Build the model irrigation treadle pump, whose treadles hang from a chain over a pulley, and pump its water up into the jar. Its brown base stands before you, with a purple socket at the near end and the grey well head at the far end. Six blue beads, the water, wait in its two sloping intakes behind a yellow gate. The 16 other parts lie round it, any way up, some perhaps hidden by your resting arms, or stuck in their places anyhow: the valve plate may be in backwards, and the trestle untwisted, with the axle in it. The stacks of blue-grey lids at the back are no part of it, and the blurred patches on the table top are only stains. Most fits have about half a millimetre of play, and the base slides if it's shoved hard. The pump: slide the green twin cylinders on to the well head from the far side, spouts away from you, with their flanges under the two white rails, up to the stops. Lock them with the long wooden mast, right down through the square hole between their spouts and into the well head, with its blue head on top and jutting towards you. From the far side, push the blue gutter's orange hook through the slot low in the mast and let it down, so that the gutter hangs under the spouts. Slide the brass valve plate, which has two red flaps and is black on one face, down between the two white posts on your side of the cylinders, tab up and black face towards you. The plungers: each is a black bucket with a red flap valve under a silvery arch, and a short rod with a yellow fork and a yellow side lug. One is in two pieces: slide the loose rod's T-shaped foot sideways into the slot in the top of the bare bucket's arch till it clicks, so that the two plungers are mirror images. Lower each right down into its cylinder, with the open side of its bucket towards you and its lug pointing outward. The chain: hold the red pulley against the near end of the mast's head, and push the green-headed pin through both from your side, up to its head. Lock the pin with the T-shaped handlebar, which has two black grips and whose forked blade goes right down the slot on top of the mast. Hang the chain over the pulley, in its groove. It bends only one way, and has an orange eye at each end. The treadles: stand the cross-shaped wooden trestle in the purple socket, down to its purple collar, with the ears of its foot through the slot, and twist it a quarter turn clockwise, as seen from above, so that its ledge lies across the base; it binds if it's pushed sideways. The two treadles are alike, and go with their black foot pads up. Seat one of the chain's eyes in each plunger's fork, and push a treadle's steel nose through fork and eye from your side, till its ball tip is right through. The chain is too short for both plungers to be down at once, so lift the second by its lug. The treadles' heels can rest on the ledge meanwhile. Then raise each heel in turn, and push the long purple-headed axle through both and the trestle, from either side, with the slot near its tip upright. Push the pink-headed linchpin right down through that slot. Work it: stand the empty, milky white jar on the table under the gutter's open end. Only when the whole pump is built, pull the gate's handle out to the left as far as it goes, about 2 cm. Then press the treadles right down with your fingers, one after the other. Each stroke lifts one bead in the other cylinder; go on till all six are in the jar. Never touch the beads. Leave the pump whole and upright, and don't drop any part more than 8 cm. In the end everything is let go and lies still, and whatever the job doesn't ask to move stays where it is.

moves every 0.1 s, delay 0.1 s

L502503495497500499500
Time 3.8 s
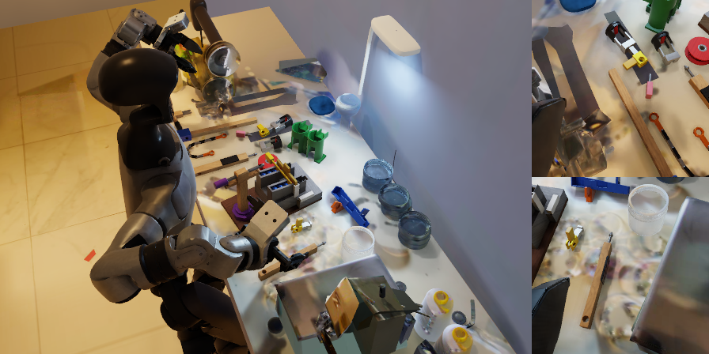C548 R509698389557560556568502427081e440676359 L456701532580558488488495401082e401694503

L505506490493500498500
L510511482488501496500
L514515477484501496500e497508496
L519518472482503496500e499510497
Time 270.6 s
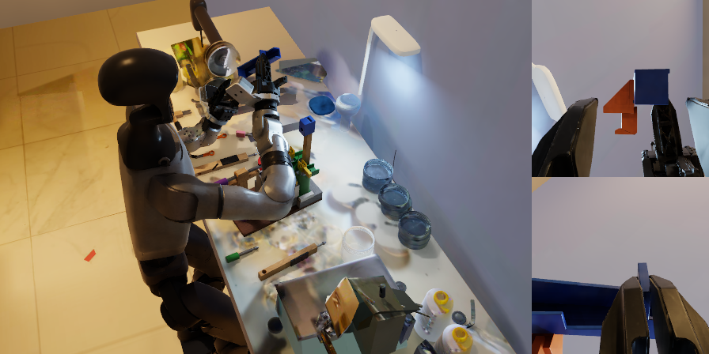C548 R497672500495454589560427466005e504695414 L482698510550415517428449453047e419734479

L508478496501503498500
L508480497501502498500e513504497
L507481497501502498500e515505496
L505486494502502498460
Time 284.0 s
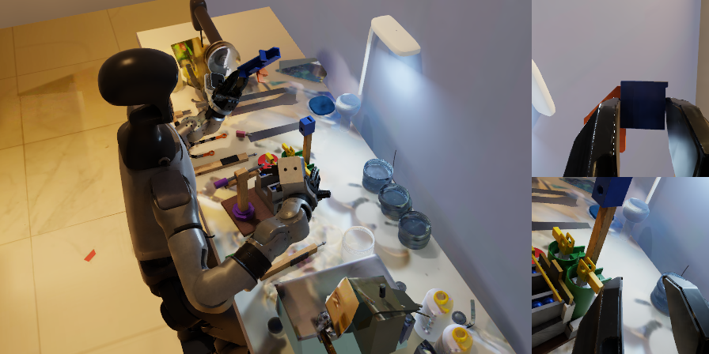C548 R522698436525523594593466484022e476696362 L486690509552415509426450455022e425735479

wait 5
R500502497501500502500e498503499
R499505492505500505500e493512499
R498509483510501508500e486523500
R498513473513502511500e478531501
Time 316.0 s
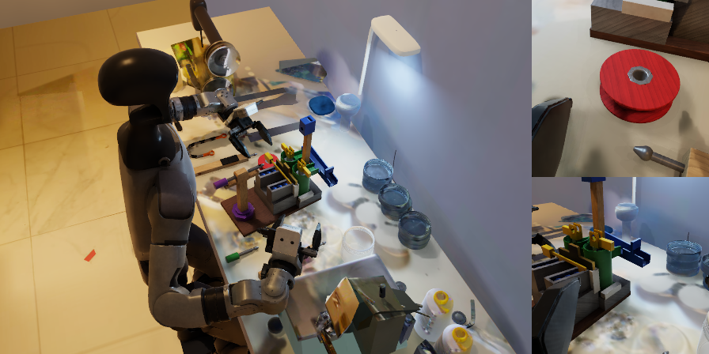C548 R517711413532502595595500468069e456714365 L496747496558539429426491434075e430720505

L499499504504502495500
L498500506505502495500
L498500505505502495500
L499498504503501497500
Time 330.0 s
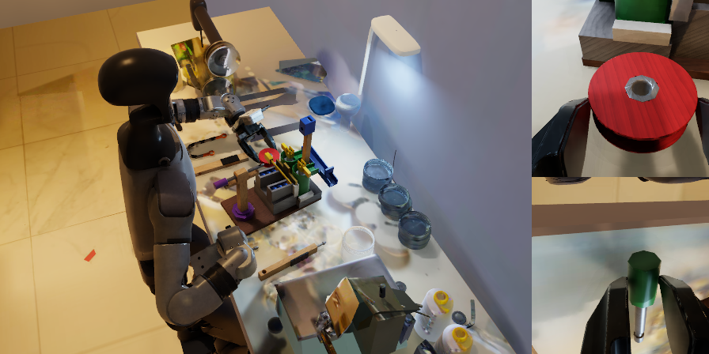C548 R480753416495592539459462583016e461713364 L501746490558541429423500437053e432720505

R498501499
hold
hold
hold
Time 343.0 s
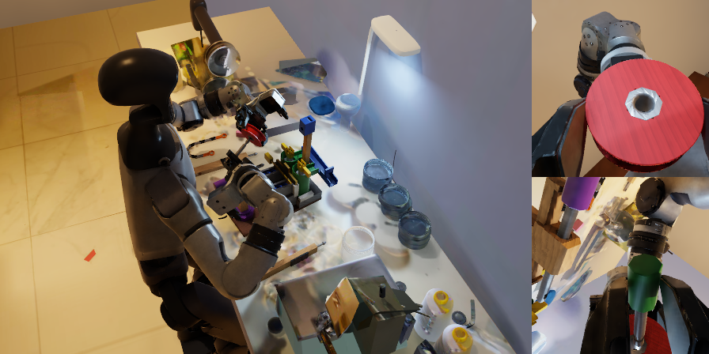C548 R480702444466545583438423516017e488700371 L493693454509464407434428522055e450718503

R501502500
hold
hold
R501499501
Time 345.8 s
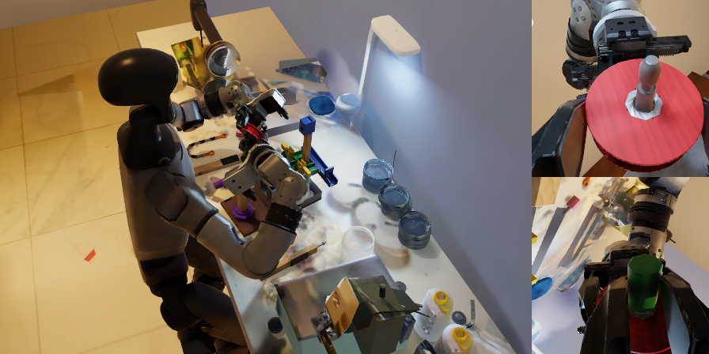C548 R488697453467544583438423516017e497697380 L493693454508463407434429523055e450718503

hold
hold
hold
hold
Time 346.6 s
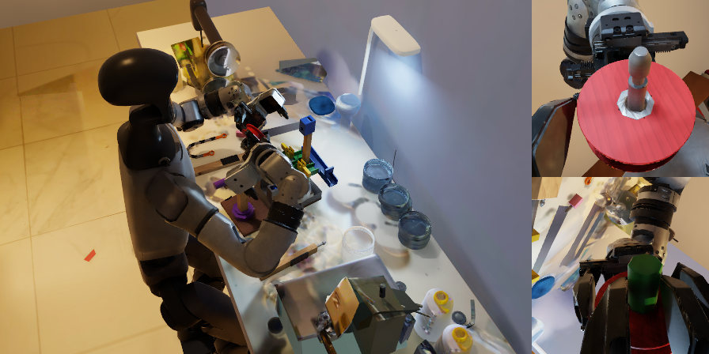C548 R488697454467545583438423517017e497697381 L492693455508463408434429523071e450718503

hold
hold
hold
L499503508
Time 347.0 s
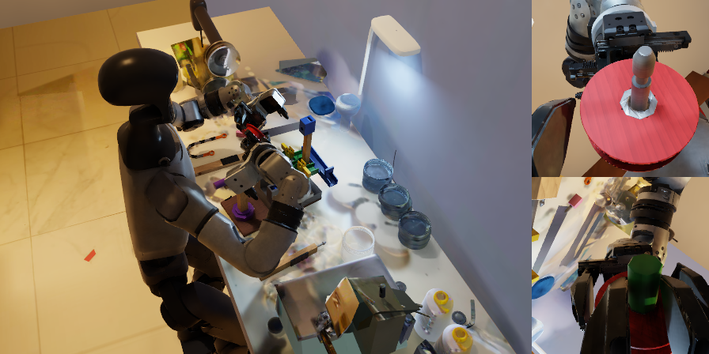C548 R488697454467545583438423517017e497697381 L493693454508463407434429522071e450718503

L499507517
L500511523501498500500
L500512526501497500500
L500510527501491501500
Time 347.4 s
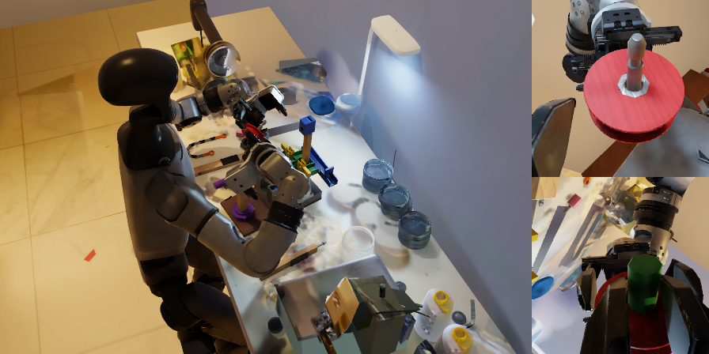C548 R488697454467545583438423517017e497697381 L492695460507463407434429523071e448717505

L501509528501486502500
R502501501499502502490 L500508531501482502500
R505502502498504504490 L498505533502481501500
R511504504496507508490 L498504535502479501500
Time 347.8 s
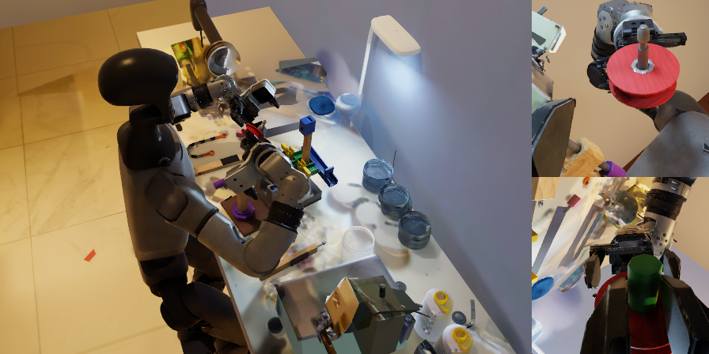C548 R488697454467545583439422517017e497697381 L491699470525465410434425511071e440716507

R514506505495509510490 L498504536502479500500
R518507506494511512490 L499503537502478500500
R518507506493511513490 L499504536503479500500
R514505504495508509490 L499501525502486500500
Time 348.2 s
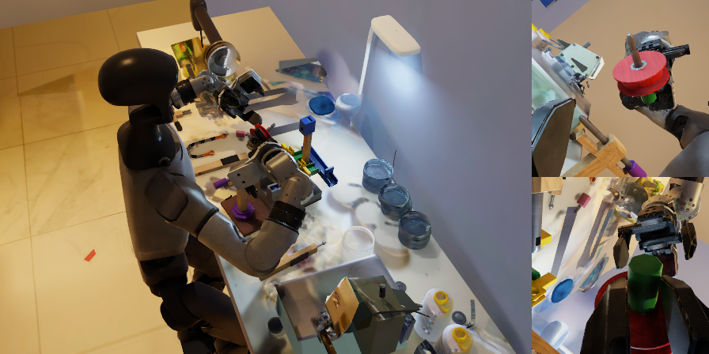C548 R493699456470546584451417528017e498696381 L490702483548469418436423492071e429716508

R513505503495508509490 L500501522502487500500
R512505503495508509490 L500503522502487501500
R511504504496507508490 L499503521501488501500
R510503503496507507490 L499502518501490501500
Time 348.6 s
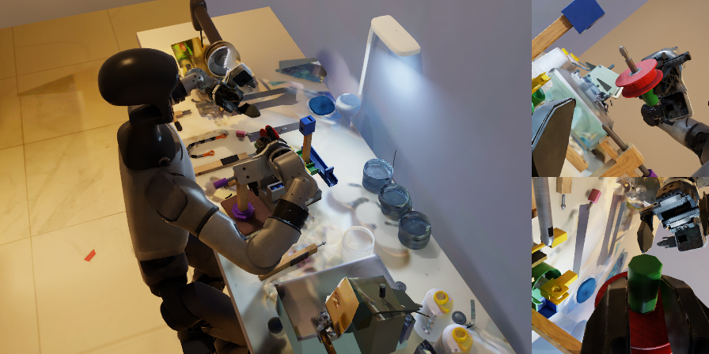C548 R497700457472548583463414537017e498696382 L490703490560471426439423481071e424715507

R510503503497506506490 L499502516501491501500
R509503503497505506490 L499503514501492501500
R508502503498503504490 L500502510501495501500e499504497
R507501503 L500501506501497500500e501504498
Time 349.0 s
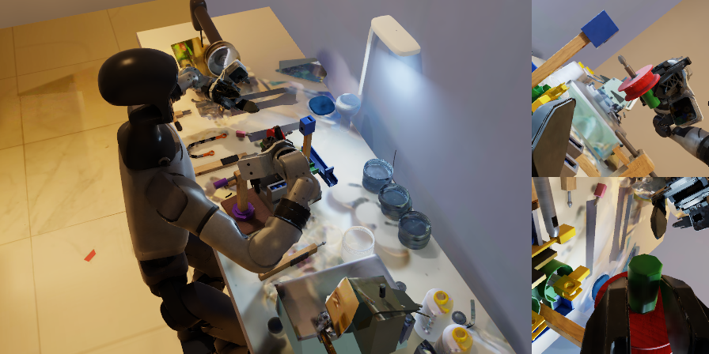C548 R500702458474549583472413542017e499696383 L490703495567471431442423476071e422715507

R506500503 L500503504
R506500503 L499504503
R506500503499501500490 L499503502
R506501503 L499503502
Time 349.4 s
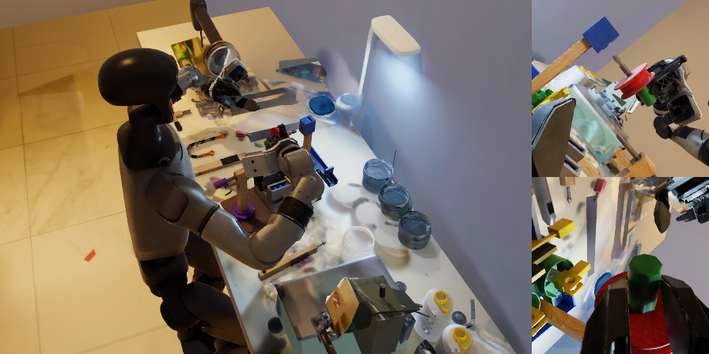C548 R502702459474549583474413542017e500696385 L490703496567471432441423475071e423716506

R504501502 L499503502
R502500501 L499503502
L499503502
L499503502
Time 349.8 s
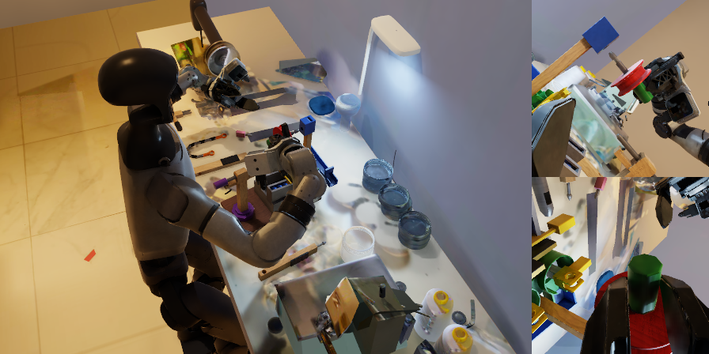C548 R503702460474549583475413543017e500696386 L490703496567471432441423475071e423716506

L499503502
L500502501
hold
hold
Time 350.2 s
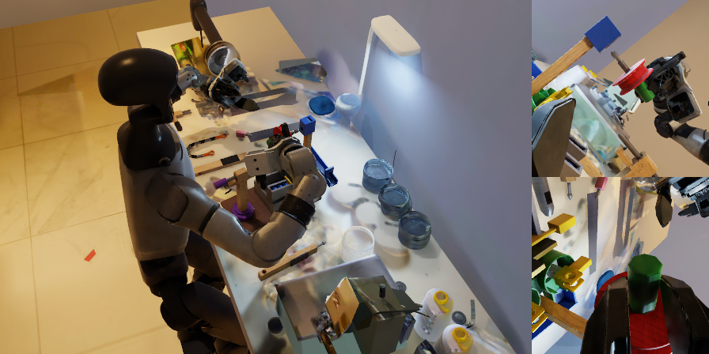C548 R503702460474549583475413543017e500696386 L490704496568472432442423474071e422716506

R503500501
R505500502
R506500503500501500490
R506501503
R506502503
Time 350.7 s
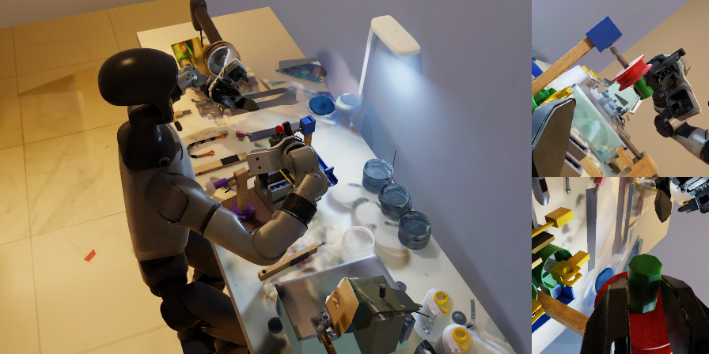C548 R505701461475549583475413543017e501696387 L490704496568472433442423474071e422716506

R506501503
R506501503
R506501503
R506501503
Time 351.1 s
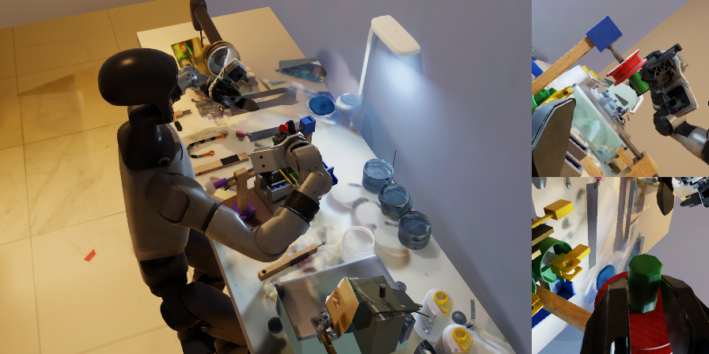C548 R507702462475549583475414544017e502695389 L490704496568472433442423474071e422716506

R506500503
R506500503
R506500503
R506500503
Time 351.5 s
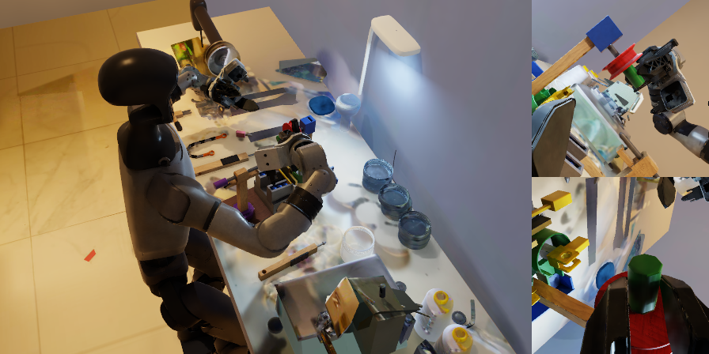C548 R509702463475549583475414544017e502695391 L490704496568472433442423474071e422716506

R506500503
R505500503
R505500503
R505500504
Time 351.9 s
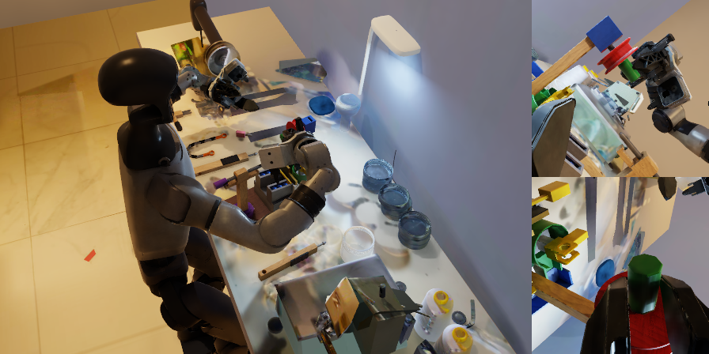C548 R511702465475549583475414544017e503695393 L490704496568472433442423474071e422716506

R506500504
R506500503
R506500503
R500500500
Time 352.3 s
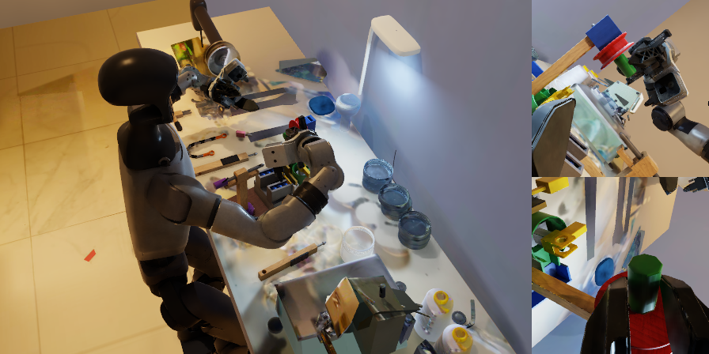C548 R512702466474549583474414543017e504694396 L490704496568472433442423474071e422716506

R500500500500500500490
hold
hold
hold
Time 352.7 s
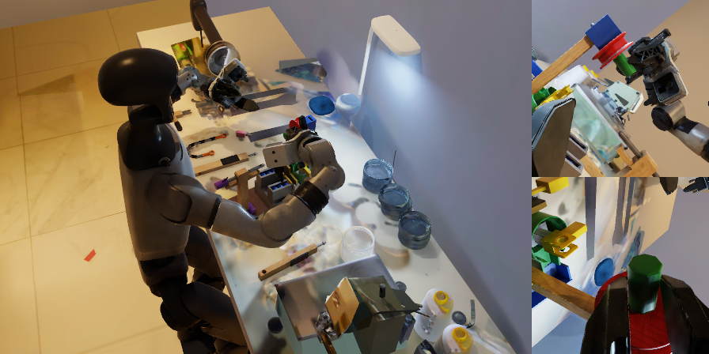C548 R513702466474549583474414543017e504694396 L490704496568472433442423474071e422716506

hold
R500500500500500500518 L494502500503499502500
R500500500500500500518 L488505499505498504500
R502495492500500500514 L481507499509497506500
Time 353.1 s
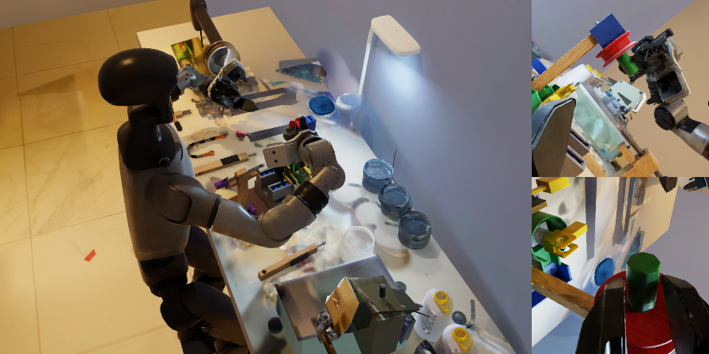C548 R513702466474549583474414543026e504694396 L489705496570475433445421472071e420715506

R504491485 L478508499511495506500
R503486480501500501500 L476511502514494508496
R500486480501500503500 L475513504515494508500
R492485483504501507500 L475516508517493510491
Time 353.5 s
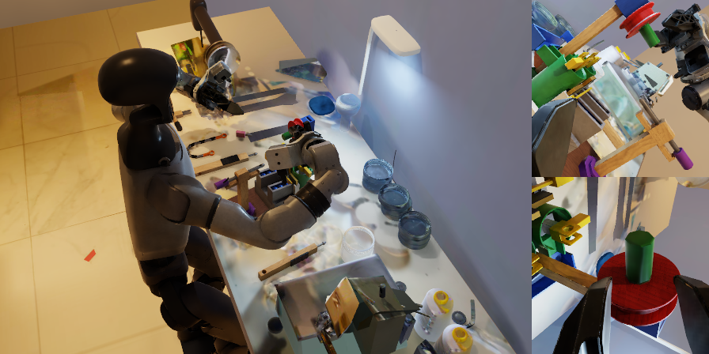C548 R515699461475549583475414544033e503692393 L480710497576493436457420458069e411712503

R484485487507502511500 L475517510517493510493
R479485486509504516500 L475519513516493511490
R478483485511504518500 L474520515516493511493
R478484481512505518509 L474521518516492511491
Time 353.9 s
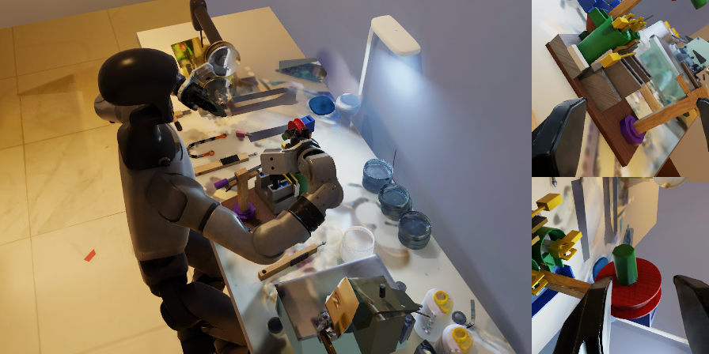C548 R510695454473540588490408539033e499693384 L471718500581517443473425440057e402707500

R478484478512505518509 L474521519516492512493
R480485475512505517509 L475521521516492512492
R480485473512504517505 L475520522516492512495
R482487470512504518510 L475520524516492513492
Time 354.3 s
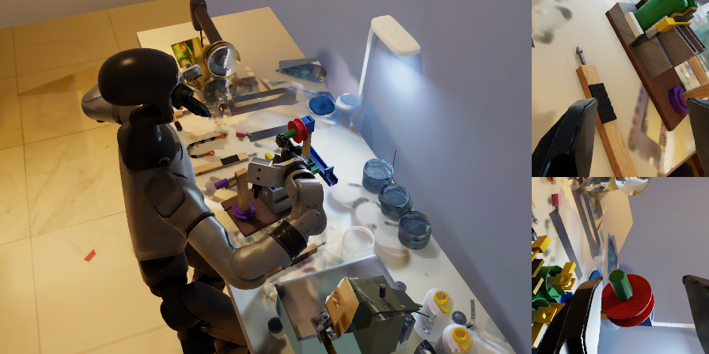C548 R504692445474523594515405528045e490693372 L462725507581539456491435425046e396704496

R482488469513504517508 L474520525516492513493
R484489468514505517509 L473519526515492514500
R486490467513505516506 L473519527515491514500
R488491467513505515510 L473518529515491514500
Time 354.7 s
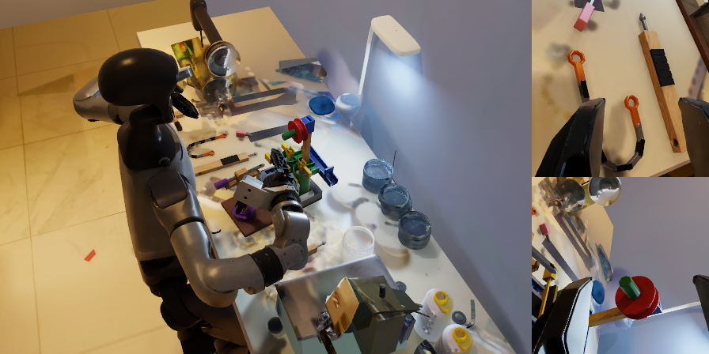C548 R499691434479506598540409514057e479689363 L453732515576558472507449414038e393700493

R491492467513505515508 L472518530515491514500
R494495467513505515508 L471516530515491515500
R496497467513506516505 L470515530515490515500
R499503469511506517500 L470513530515490516500
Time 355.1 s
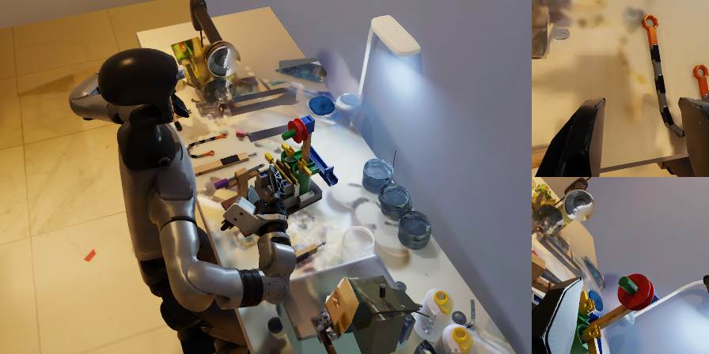C548 R496689422486488598558418498068e471686359 L445738524566574490523467408038e392698492

R501506471510507518500e487507496 L470512530515491516500
R504509474510507519500e485513496 L473510527514491515500
R506509476511507520500 L475508525513492514500
R509511481510506520500 L479507520510493512500
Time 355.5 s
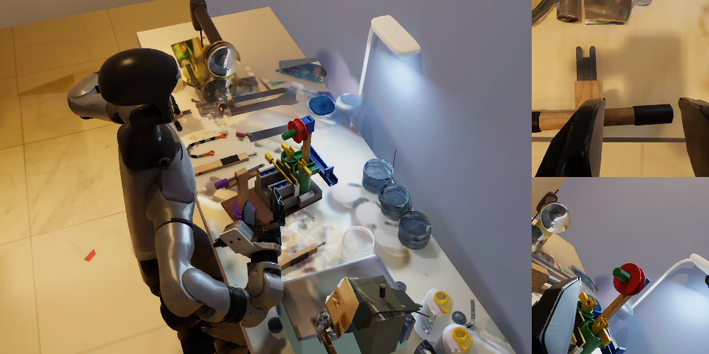C548 R497691412497473596572433484069e467689358 L437742534553584510536488407038e391697492

R510514484509507520500 L484506516508495510500
R507512491505504515500e485515499 L488504510505496507500
R506511495504503513500e486515500 L491503505502498504500
R505511498503502511500 L493502502
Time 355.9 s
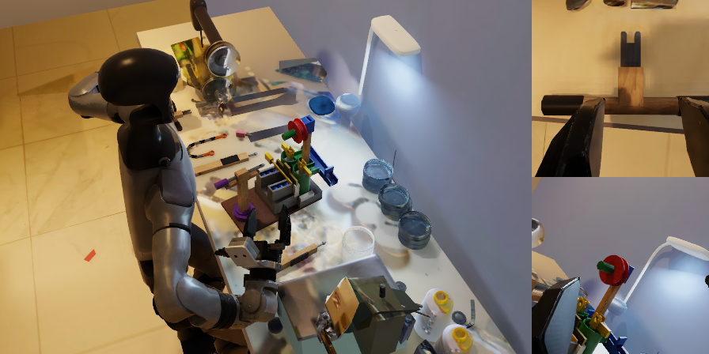C548 R501694407510462592582450471069e463694358 L433743538545588519541499409038e392697492

R505511499502502510500 L494501502
R504510499501501508500 L494501502
R503509500500501507500 L494501502
R502509501500501507500 L494501502
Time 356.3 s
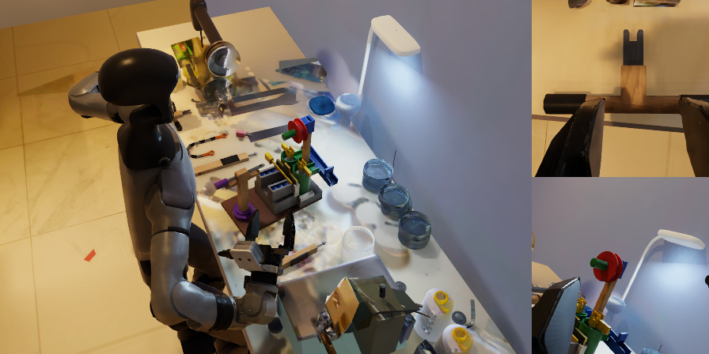C548 R503696407515460590585458467069e461698358 L433743538544588519541499409038e392697493

R503509501500501507500e494507501 L494501501
R503509501500501506500e494508501 L494501501
R503508501500501505500 L494501501
R501507501499500504500 L494501501
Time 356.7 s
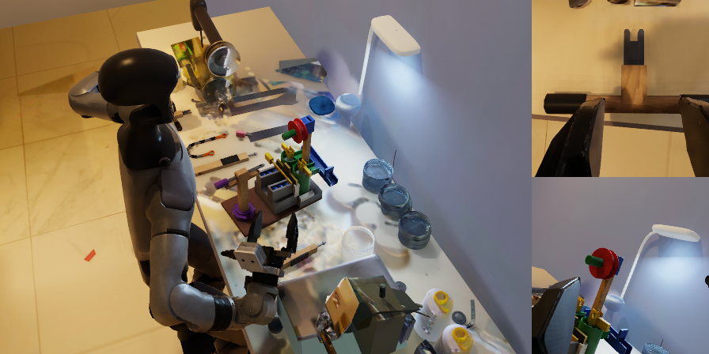C548 R505697407519458589586464464069e460700359 L433743538544588519541499409038e392697493

R499506501499500503500 L494501501
R498506500498500503500 L494501501
R498505500498500503500 L496500501
R497505500498500503500 L497500501
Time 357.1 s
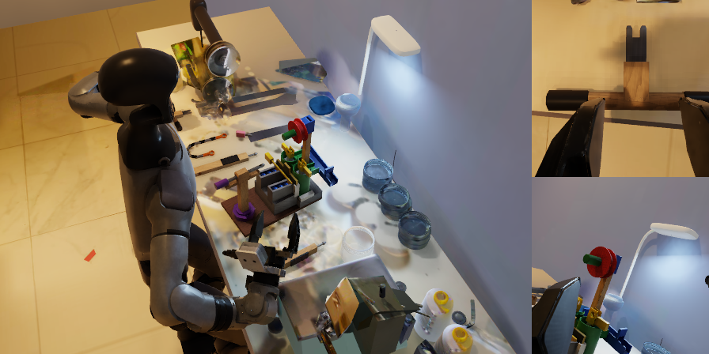C548 R505698407520458589586465464069e460701359 L432744538543588519541500409038e392697492

R497505500 L498500501
R497504501 L498500501
R497504501
R497504501
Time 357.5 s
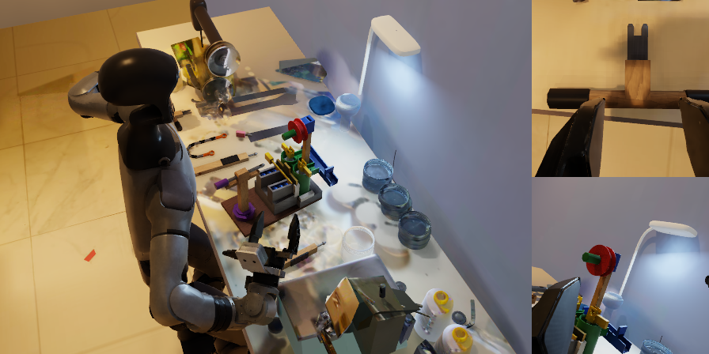C548 R505698407521459589587466464069e460701359 L432744539543588519541500409038e392697492

R497504501
R497504501
R497504501
R497504501
R497504500
R497503500
R498502500
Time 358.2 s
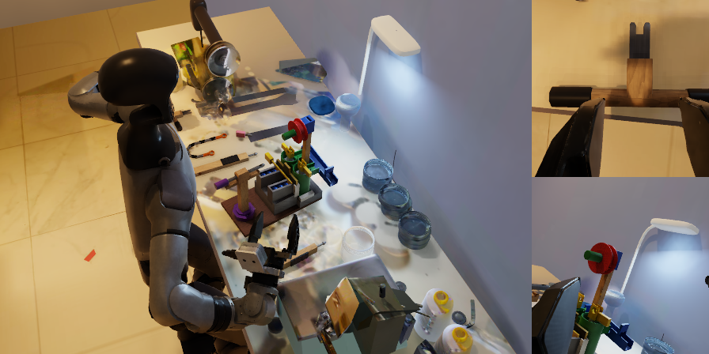C548 R505699407521459589587466464069e460700359 L432744539543588520542500409038e392697492

R498502501
R499501500
R499501500
hold
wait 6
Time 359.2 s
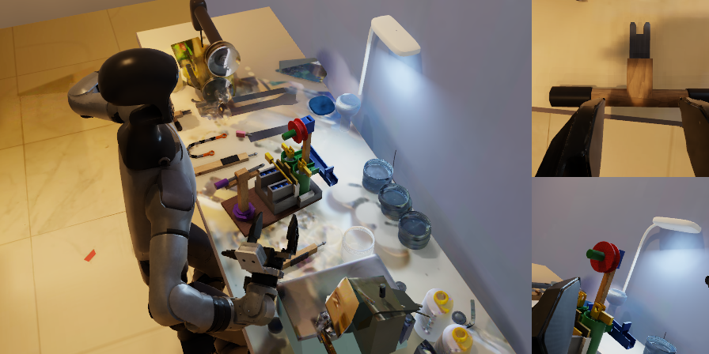C548 R505699407521460589587466465069e460700358 L431744539543588520542500409038e392697492

L503507501
L506513502501500499500
L506514502
L505513502
L505512502
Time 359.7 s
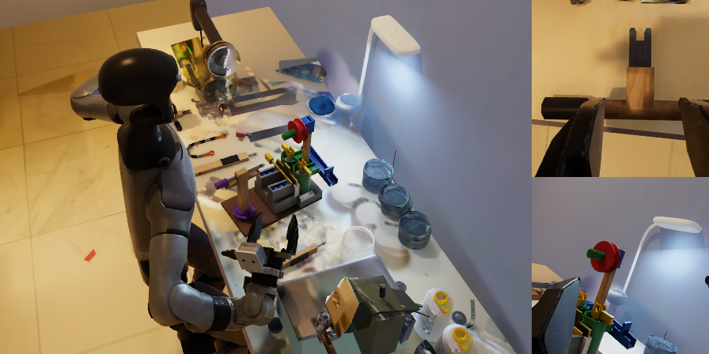C548 R505699407521460589587466465069e460700358 L433747539544587520542500409038e393699493

L505510501
L504507501
L504506501
L504505501
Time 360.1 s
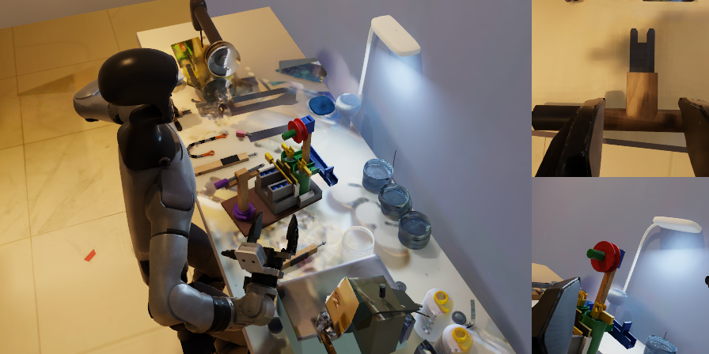C548 R505699407521460589587466465069e460700358 L434750540544588520542500409038e394701494

L504505501
L504505501
L505506501
L504505501
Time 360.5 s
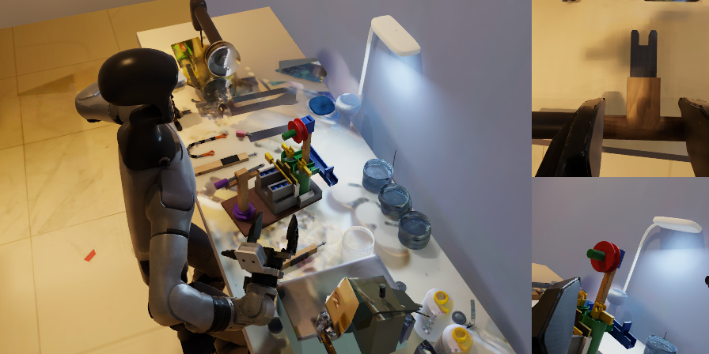C548 R505699407521460589587466465069e460700358 L435752540544588520542500409038e394702494

L503503500500501500462
L502501500500501500462
L502500500500501500478
L502500500500501500483
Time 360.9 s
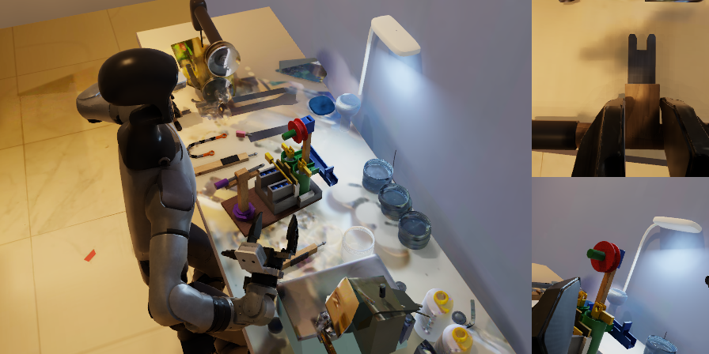C548 R505699407521460589587466465069e460700358 L435753541544588520542500409018e395702494

L502500500500501500483
L502500500500501500483
L502500500
L502500500
L502500499
L503500499
L503500499
L503500499
L503500499
L503500499
L503500499
L503500499
L502500499
hold
